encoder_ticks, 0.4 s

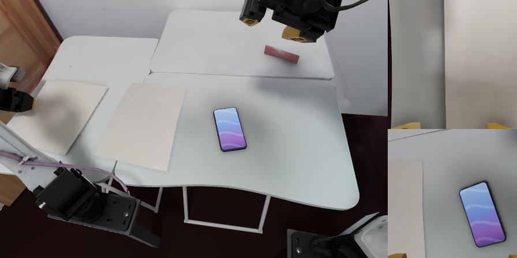R joints 40 87 108 -79 5 44, 271 -64 326, 46 29 -84, 0 -95 -33, 52. L joints 63 121 82 -40 28 62, 260 625 24, 49 -4 -87, -4 -100 3, 32. Camera -77 -30 554, 51 17 -84, 20 -98 -8
2502,3036,3280,1153,2104,2546,52,2767,3420,2981,1596,2363,2754,32

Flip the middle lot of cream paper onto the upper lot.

2502,3036,3280,1153,2104,2546,51,2767,3421,2984,1595,2363,2754,0
